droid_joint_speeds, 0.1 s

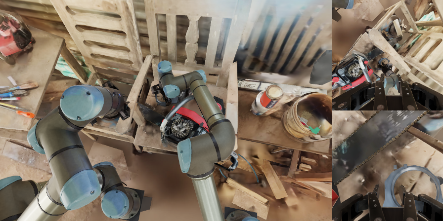R joints 116 -36 52 -98 -85 86, 628 192 40, -16 3 -99, 85 51 -12, 46. L joints 42 -120 83 -71 -67 8, 360 257 568, 47 7 -88, 68 60 42, 28. Camera 73 -1 1198, 39 14 -91, 18 -98 -8

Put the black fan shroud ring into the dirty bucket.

[0.00, 0.00, 0.03, -0.03, 0.00, 0.00, 0.48, 0.00, 0.00, 0.00, 0.00, 0.00, 0.00, 0.68]
